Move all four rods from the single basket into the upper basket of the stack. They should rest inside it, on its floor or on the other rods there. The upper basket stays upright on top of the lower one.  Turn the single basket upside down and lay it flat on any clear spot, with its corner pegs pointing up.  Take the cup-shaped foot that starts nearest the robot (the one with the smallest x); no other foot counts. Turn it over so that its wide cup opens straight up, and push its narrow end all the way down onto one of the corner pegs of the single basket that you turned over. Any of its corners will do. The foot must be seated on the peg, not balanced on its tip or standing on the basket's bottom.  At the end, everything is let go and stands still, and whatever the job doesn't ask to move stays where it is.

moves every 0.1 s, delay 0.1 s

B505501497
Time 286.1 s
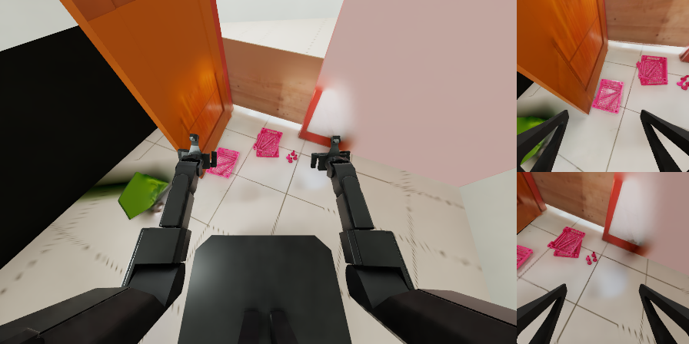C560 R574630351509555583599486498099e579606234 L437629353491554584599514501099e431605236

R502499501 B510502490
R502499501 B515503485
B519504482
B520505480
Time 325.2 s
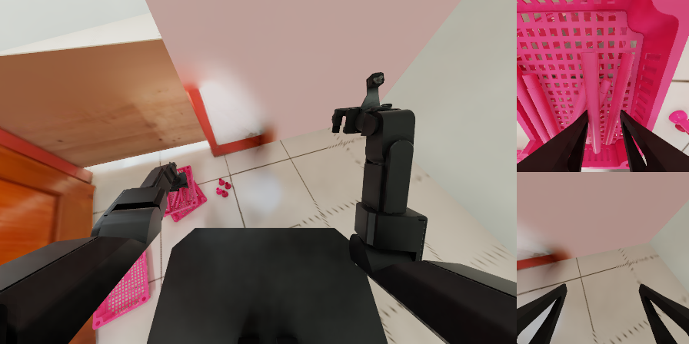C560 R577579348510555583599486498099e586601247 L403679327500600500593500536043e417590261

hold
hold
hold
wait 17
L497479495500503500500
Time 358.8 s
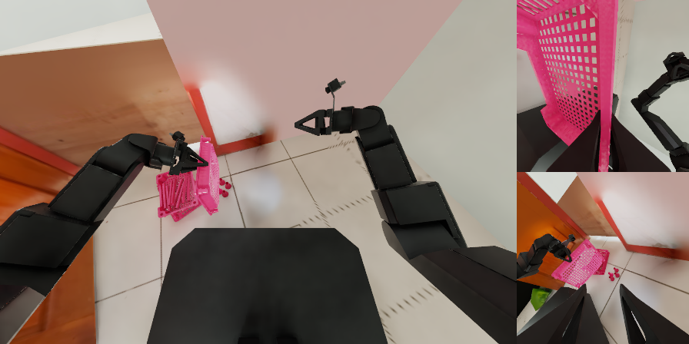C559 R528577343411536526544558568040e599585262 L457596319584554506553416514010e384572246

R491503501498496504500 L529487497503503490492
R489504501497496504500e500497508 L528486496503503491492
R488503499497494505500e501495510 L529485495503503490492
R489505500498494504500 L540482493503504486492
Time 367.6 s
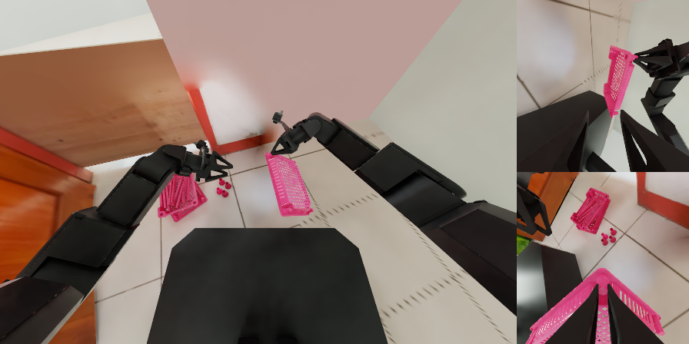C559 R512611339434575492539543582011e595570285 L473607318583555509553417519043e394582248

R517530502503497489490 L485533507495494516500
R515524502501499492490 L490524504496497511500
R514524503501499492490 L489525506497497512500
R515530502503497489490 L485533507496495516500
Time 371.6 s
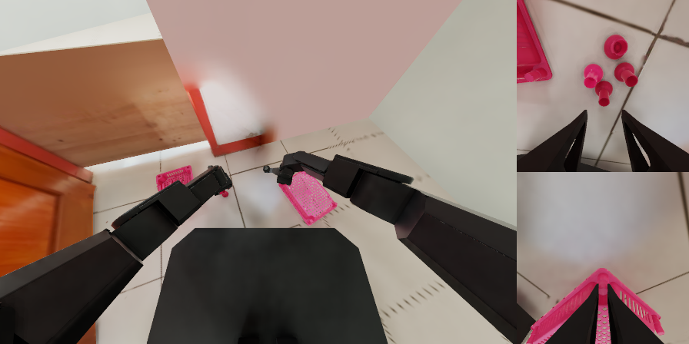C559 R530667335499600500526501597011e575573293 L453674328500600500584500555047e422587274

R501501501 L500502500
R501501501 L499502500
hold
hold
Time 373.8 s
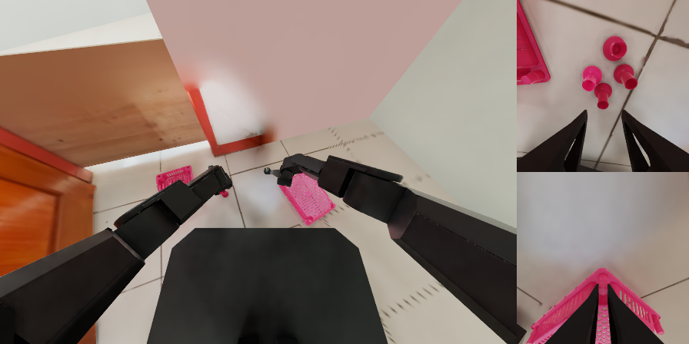C559 R530674337498600501526499596011e569574294 L453675329500600500584500554047e424588275

R500523497 L500510500
R498514497 L500507499
R499510498 L500509499
R500509500 L500511500
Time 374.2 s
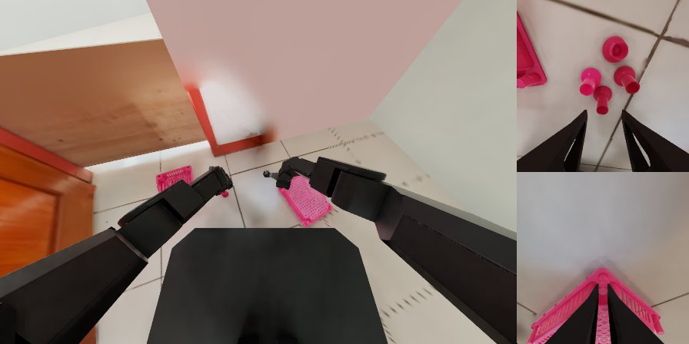C559 R531680336499600501527500596011e561574295 L452678329499600500584500554047e425588275

R499510499 L501512498
R496507498 L501508498
R496505498 L499507498
R497505499 L498508500
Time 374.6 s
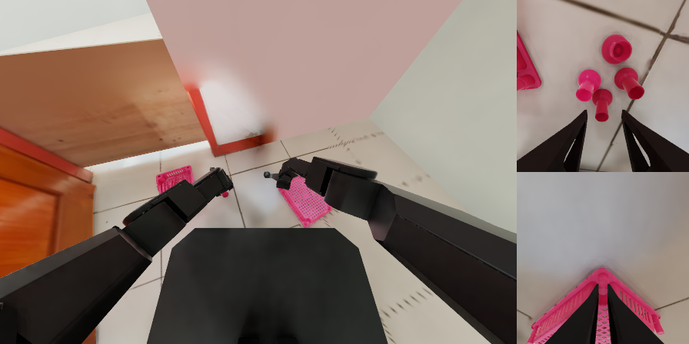C559 R531682336500600500527500596011e556574296 L452681329499600500584501554047e427588276

R497506499 L499509499
R495505498 L500507498
R495505497 L500506498
R495505497 L499505499
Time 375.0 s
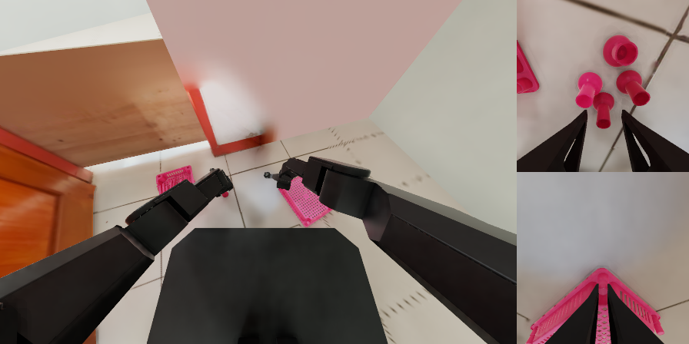C559 R531683336500600500527500596011e553573296 L452683329499600500584501554047e428588276

R495504497 L499504499
R495504496 L500502499
R496504495 L501501499
R496504495 L502501500
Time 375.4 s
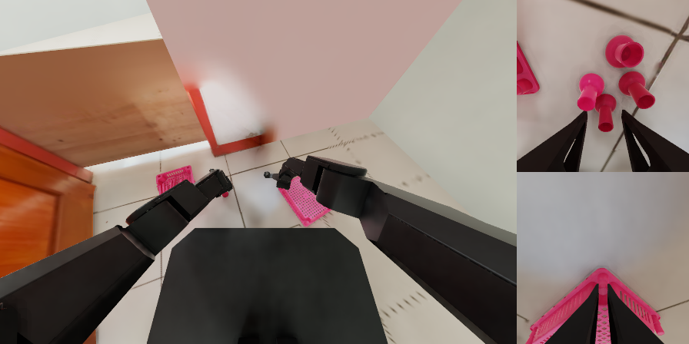C559 R531683337500600500527500596011e551573297 L451683329499600500584501554047e428588276

R495504495 L502501500
R495504496499500501517 L502501500500500499460
R495503497499500501517 L501501500500500499460
R497503497500500500515e499503499 L501501500500500500467
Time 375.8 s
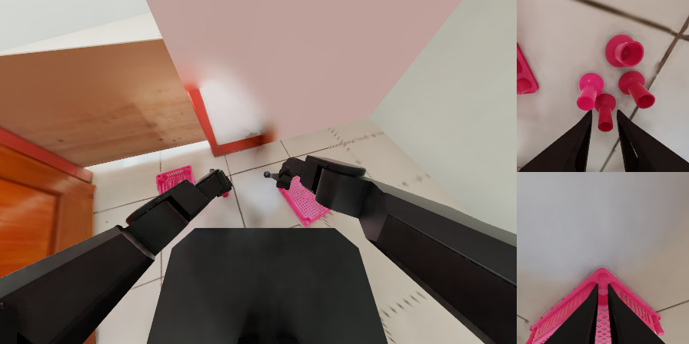C559 R530683337500600500527500596025e550573297 L452683328500600499584501555018e428588276

R500503497e504504498 L499502500500500500484
R500502498 L500502500500500500484
R506503499 L500502499500500500484
R505503499
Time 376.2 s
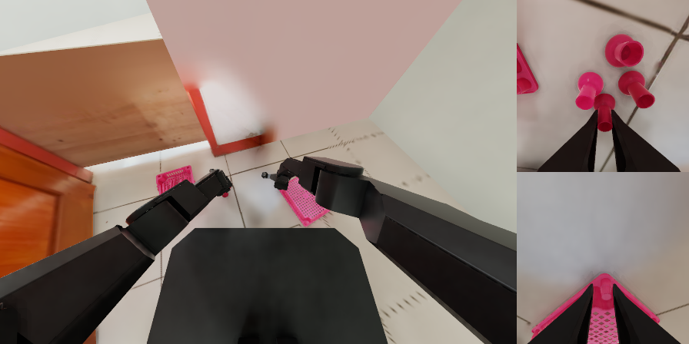C559 R529683337499600501525499597027e549573297 L452683329500600499584501555018e428588276

R503503499
R503503499 L499502499
R503502499 L499502499
R503502499 L499502499
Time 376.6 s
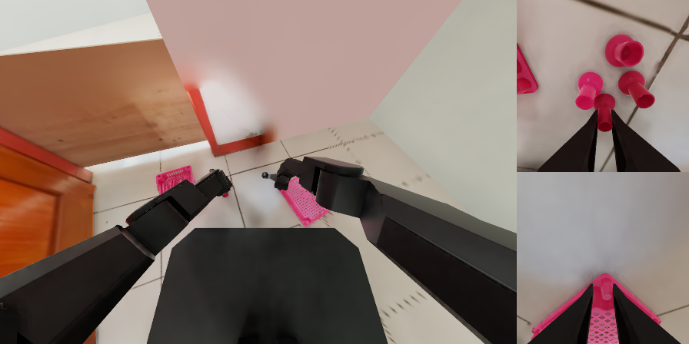C559 R529683336499600500526500597027e549573297 L452683328500600499584501555018e428588276

R502502500 L499502499
R496502499 L499502500
R494501499
R497502499
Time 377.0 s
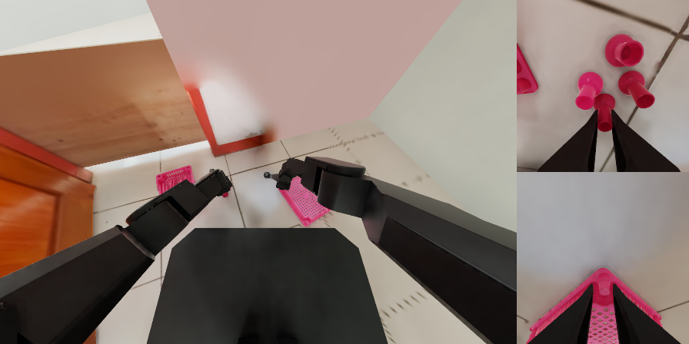C559 R531683337500600501527499596027e550573297 L452683328500600499584501555018e428588276

R496502499
R498502499
R498502499
R497502499
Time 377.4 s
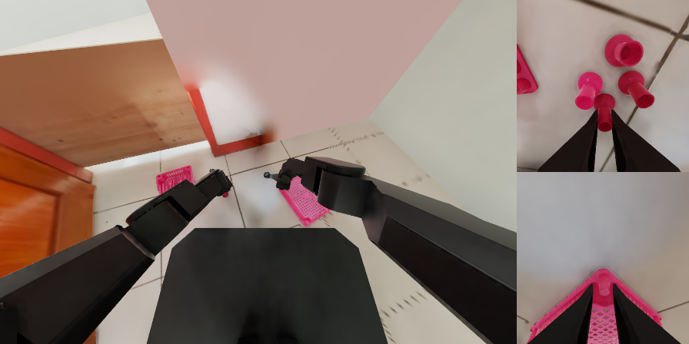C559 R531683336500600501527500596027e550573297 L452683329500600499584501555018e428588276

R497501499
R498501500
R499502499
hold
hold
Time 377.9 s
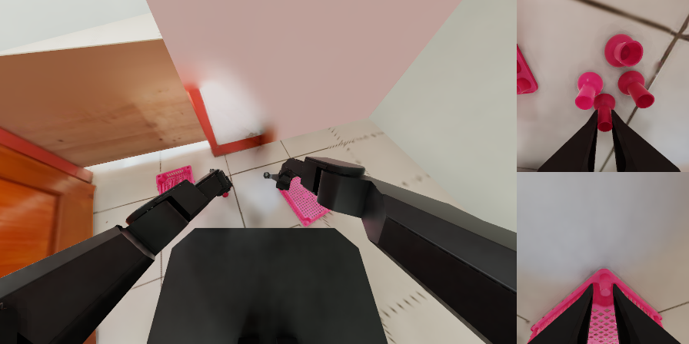C559 R531684336500600500527500596027e552573297 L452683329500600500584500555018e428588276

hold
Re495500501
R499484501e541501499 L500480500
R505478503500497498500 L500480500
R497459505500503508500 L500466507504502499490
R500452501498503509500 L502459500502502498490
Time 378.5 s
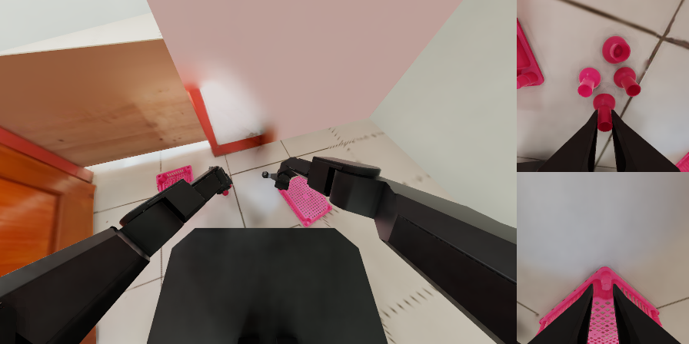C559 R532677335504600498527501596027e564572296 L453676328500600497582501558018e423587275

R487445498497503519500e563495487 L505448502505505494490
R489453498496504519505e547497486 L512452502507507489490
R490463496495507520505 L519461498507507486490
R496476489493506518506 L522471492505506484490
